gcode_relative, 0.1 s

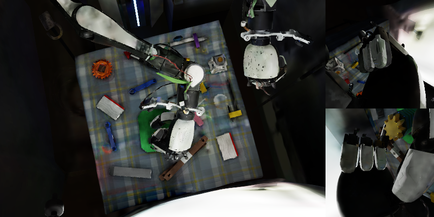R 541 -42 57, -3 -24 -97, -99 12 0, 46, tips 38 111 73, 40 41 79, 22 77 8, 37 76 -6, 51 75 -20. L 431 314 129, -6 6 -100, 96 -27 -8, 61, tips 44 -113 70, 41 -26 73, 27 -70 9, 41 -69 -5, 55 -66 -17. Camera 666 -52 1104, -19 5 -98, 23 97 0

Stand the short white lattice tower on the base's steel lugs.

T1 G91 G1 X-2.7 Y-6.0 Z11.6 A0.5 B0.4 C0.3 S52.4
T2 G91 G1 X2.4 Y-3.0 Z-2.3 A1.1 B-0.7 C-3.4 S59.5
